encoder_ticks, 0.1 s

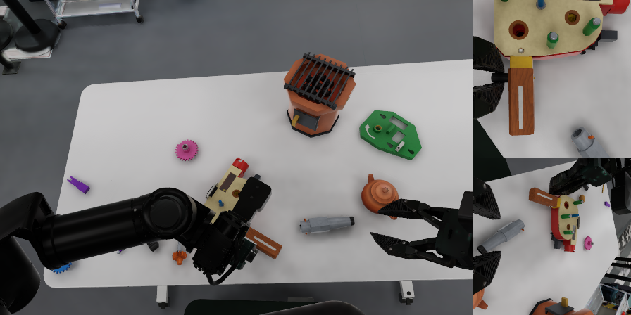R joints 35 -52 -23 -137 -26 33 50, 331 -211 161, 33 70 -63, 91 -42 1, 43. L joints -59 40 -84 -116 131 45 75, 304 59 43, 14 -8 -99, -52 -85 0, 13. Camera 155 -3 854, 42 9 -90, 3 -100 -9
2444,1452,1782,495,1750,2426,2621,43,1374,2508,1095,732,3534,2561,2905,13

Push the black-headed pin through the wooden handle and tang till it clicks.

2444,1452,1782,495,1750,2426,2621,44,1373,2510,1093,731,3537,2561,2905,0
